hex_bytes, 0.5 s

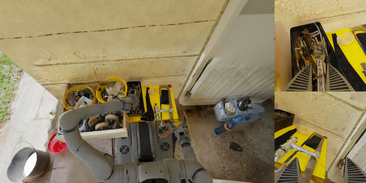R 298 1097 375, -4 38 92, 93 -33 18, 118. L -43 1079 547, 14 83 55, 97 -1 -24, 36. Camera 1199, -2 87 50, 100 2 0

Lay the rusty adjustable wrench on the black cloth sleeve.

80080080080080080003A7E180A85F801801800AFB
